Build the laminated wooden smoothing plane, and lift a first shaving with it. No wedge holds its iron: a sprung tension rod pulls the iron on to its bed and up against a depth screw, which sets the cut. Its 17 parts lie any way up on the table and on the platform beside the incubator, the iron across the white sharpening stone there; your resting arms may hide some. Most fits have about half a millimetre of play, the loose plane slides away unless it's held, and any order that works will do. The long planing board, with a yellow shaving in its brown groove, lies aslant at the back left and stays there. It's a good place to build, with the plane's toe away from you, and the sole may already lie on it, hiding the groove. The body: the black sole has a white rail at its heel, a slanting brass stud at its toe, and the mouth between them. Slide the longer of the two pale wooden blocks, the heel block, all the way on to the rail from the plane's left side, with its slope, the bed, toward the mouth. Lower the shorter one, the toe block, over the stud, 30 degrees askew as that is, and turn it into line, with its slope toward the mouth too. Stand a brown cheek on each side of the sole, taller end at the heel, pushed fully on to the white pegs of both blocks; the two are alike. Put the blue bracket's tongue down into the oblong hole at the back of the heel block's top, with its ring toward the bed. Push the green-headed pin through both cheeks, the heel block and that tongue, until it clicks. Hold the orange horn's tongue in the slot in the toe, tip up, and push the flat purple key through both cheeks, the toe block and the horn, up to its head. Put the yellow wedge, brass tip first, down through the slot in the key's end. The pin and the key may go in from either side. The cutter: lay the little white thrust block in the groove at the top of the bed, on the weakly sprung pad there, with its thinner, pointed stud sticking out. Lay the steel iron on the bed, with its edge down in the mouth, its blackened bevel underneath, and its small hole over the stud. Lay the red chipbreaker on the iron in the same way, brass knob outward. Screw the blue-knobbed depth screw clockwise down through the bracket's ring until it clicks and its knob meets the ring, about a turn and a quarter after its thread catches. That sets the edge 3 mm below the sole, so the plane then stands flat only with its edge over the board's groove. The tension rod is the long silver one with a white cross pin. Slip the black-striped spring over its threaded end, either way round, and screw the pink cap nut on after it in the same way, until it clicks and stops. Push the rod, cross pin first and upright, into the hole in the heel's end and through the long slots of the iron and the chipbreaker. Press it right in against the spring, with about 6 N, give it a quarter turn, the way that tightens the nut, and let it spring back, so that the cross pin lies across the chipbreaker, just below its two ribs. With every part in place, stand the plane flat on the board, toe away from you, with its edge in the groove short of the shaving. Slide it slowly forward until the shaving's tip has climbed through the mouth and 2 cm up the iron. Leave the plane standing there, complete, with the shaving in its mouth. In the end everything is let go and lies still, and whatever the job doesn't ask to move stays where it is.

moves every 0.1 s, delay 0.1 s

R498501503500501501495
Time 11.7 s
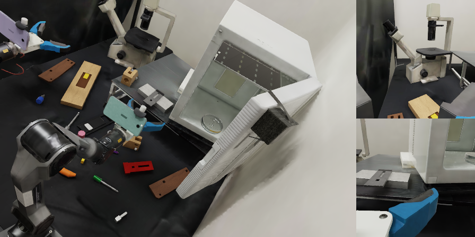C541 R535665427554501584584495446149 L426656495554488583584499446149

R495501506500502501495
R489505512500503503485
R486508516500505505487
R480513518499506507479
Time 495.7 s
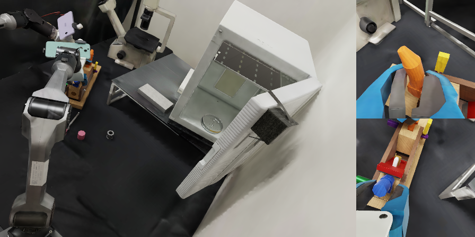C541 R455687461502577564587467537036 L457690514581550531535502406023

R496496503500447454500
R496495503500447454500
R496494503500447454500
R497496502500447453500
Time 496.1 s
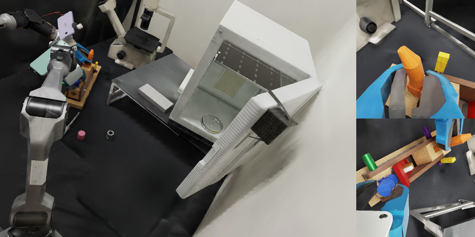C541 R454687462502577564528438574036 L457690514581550531535502406023

R497497500500447453500
R497495501500447453500
R496494502500447453500
R496496501500446453500
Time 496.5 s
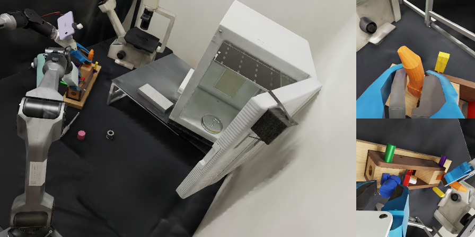C541 R455687462503577564452445568036 L457690514581550531535502406023

R495497500500446454500
R496497501499446454500
R496494502500447454500
R497492503501447454500
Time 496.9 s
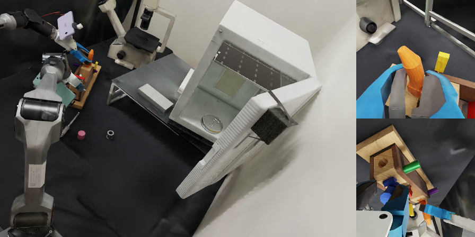C541 R454689461502579561404485522036 L457690514581550531535502406022

R499489505503447454500
R499487507503446455500
R499486507503446455500
R498486506503446455500
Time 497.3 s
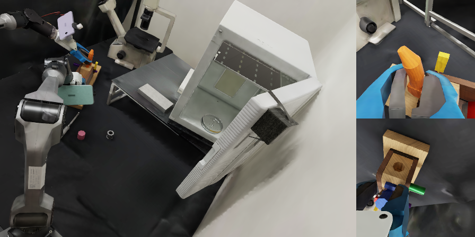C541 R454689461503579561414533462036 L457690514581550531535502406022

R497487505503447456500
R496488505503447456500
R496488505502448456500
R495489504502447456500
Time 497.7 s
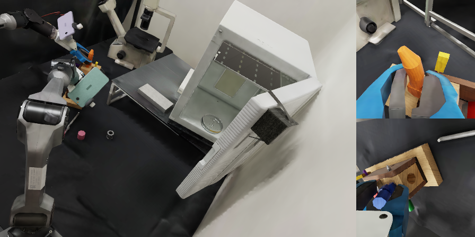C541 R455688461504578562475561425036 L457690514581550531535502406022

R493490504501447456500
R495493504501465471473
R497495503501482486473
R498498502500495497486
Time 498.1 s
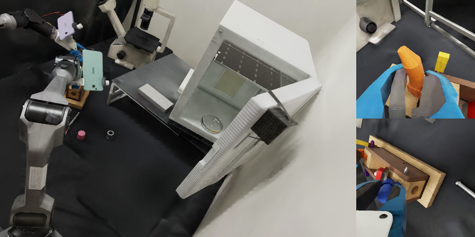C541 R453686462503577564534560427021 L457690514581550531535502406022

R499499501500499501489
R499499501500500501489
R499499501500501502489
hold
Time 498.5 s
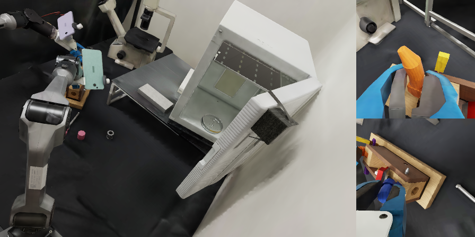C541 R454686462502577564535560428021 L457690514581550531535502406022

hold
hold
hold
hold
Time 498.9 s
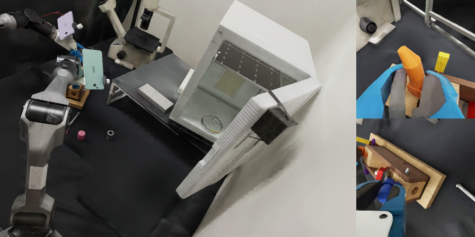C541 R453686462502577564534560427021 L457690514581550531535502406022

hold
R499500501
R499501503501516514490
R499503504501532528490
R499503503502544539490
R500502503502548542490
R500501503503549543490
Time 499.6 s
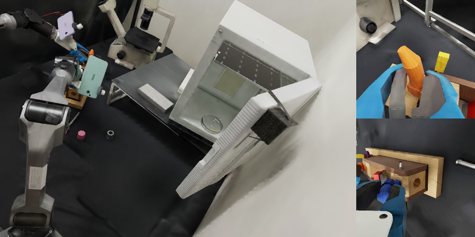C541 R453686462502578563479562424021 L457690514581550531535502406022

R500500502503548543490
R500500502503549543490
R500500502503549543490
R501500502502544538490
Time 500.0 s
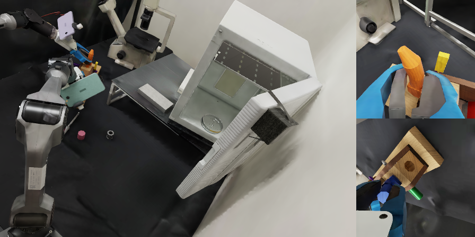C541 R453686462501577564418537457021 L457690514581550531535502406022

R502500502502538533490
R502500502501533529490
R502500502501532527490
R502500502501532527490
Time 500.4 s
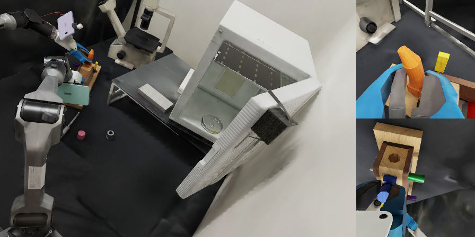C541 R453687463501577564400504497021 L457690514581550531535502406022

R503500502501533528490
R503500502501533528490
R503500502501533528490
R503501502501532528490
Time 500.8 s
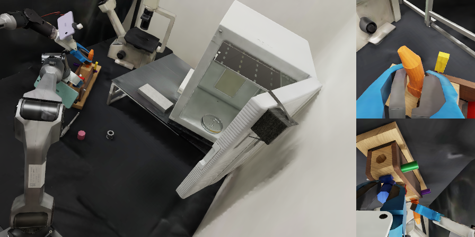C541 R452686463501577564410473534021 L457690514581550531535502406022

R503501501501533528490
R503501501501533528490
R503501501501533528490
R504501501500533528490
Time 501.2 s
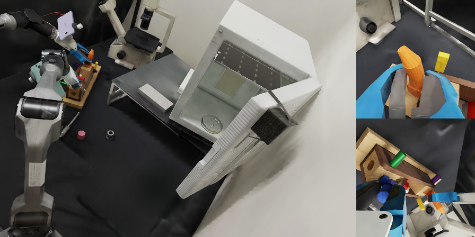C541 R452686463501576565441448562021 L457690514581550531535502406022

R504502501500532528490
R504502500500532528490
R504502500500533528490
R503503500500533528490
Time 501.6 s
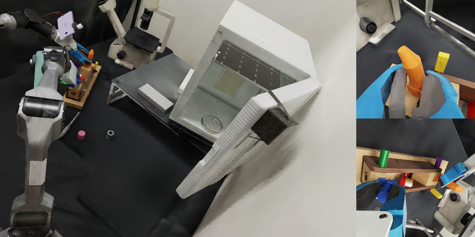C541 R452686464501576565487436576021 L457690514581550531535502406022

R503503500500533528490
R503503500500532528490
R503504500500532528490
R503504500500532528490
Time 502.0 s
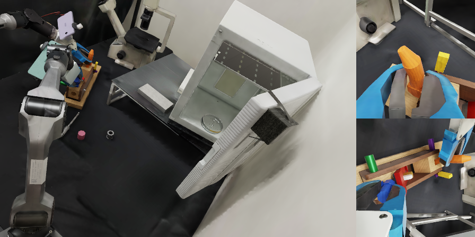C541 R453686464501576565535439571021 L457690514581550531535502406022

R503505500500533529490
R502505501500533530490
R502505501500534530490
R500500500500500500490
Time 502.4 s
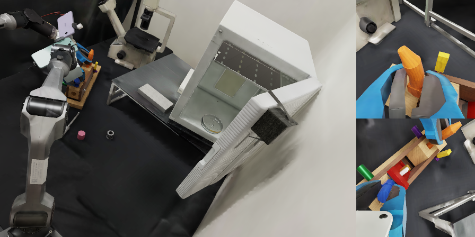C541 R453686464502576565573455551021 L457690514581550531535502406022

R500500500500500500490
R500501500500497497490
hold
hold
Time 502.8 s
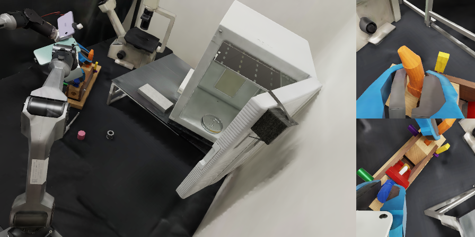C541 R453686464501576565574455551021 L457690514581550531535502406022

hold
hold
R501501500500504503490
R501501500500508507490
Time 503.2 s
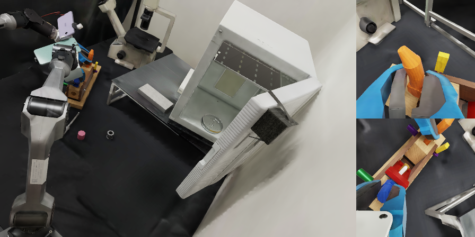C541 R453686464501576565575456550021 L457690514581550531535502406022

R500501500500512510490
R500501500500513512490
R500501500500514513490
R500501500500515514490
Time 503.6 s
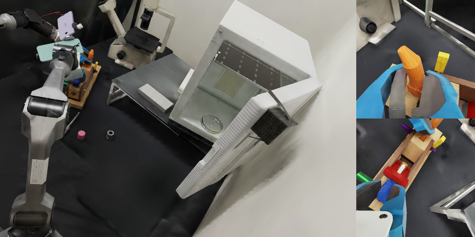C541 R453686464502576565584464540021 L457690514581550531535502406022

R500501500500515514490
R500501500501516515490
R500501500501516515490
R500501500501516516490
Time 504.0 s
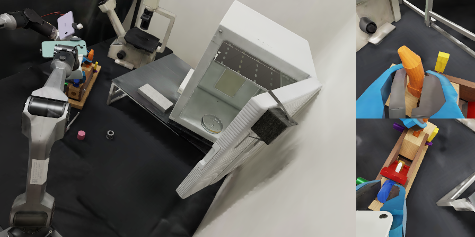C541 R453686464502576565593474526021 L457690514581550531535502406022

R500501500500512512490
R500501500500508508490
R500501500500505505490
R499501500500503503490
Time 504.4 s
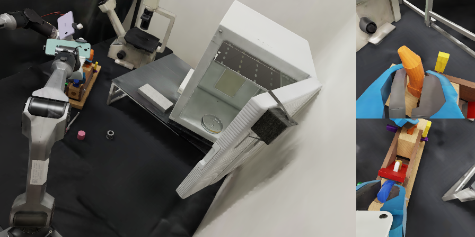C541 R453686464502576565597482518021 L457690514581550531535502406022

R499501500500502503490
hold
hold
hold
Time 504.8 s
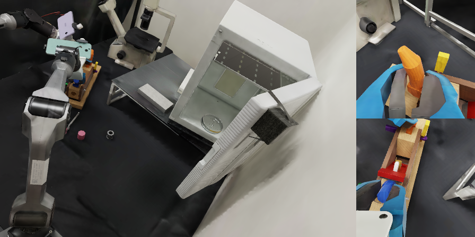C541 R453686464502576565597484516021 L457690514581550531535502406022

hold
hold
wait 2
R500501500500504504490
R500501500500509508490
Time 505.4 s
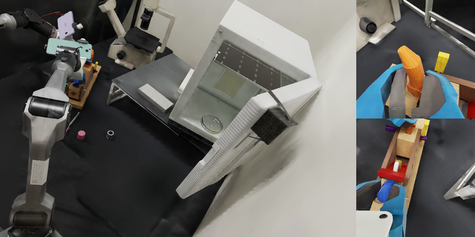C541 R453686464502576565598485515021 L457690514581550531535502406022

R500501500500512511490
R500501500500514512490
R499501500500515513490
R499501500500515514490
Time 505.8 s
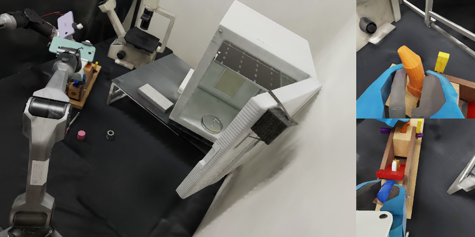C541 R453686464502576565600496502021 L457690514581550531535502406022

R499501500500515514490
R499501500500515514490
R499501500500515514490
R499501500500515514490
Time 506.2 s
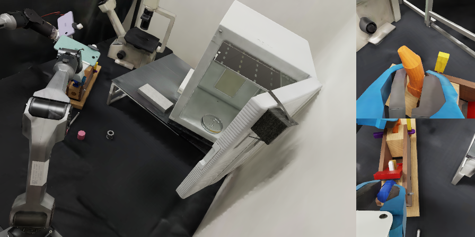C541 R453686464502576565599509486021 L457690514581550531535502406022

R499501500500515514490
R499501500500515514490
R499501500500511510490
R499501500500507506490
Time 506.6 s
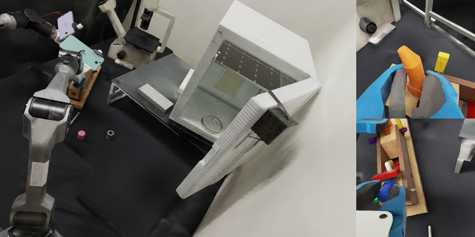C541 R453686464502576565593522472021 L457690514581550531535502406022

R499501500500503503490
hold
hold
hold
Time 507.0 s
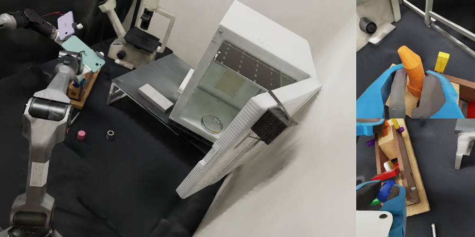C541 R453686464502576565592524469021 L457690514581550531535502406022

R499501500500500500516
R499500500500500500516
R499500500500499499511
R500498501
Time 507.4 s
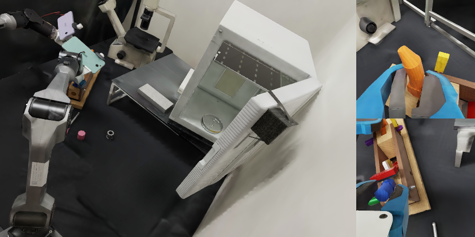C541 R453688464502577564591525468035 L457690514581550531535502406022

R500496501
R500496501
R501496498
R502496496500500499500
R501497496499484484500
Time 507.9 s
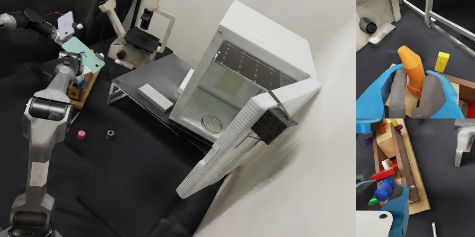C541 R453688463502577564592524468035 L457690514581550531535502406022

R501496497499467469500
R502496498499454458500
R501498499499449453500
R502501498498448452500
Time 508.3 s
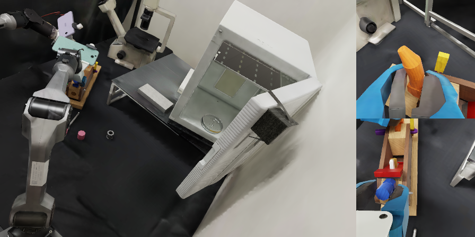C541 R453686463502576565599489510035 L457690514581550531535502406022

R502502498498448452500
R503501498498448452500
R504500499498448451500
R504499499498448451500
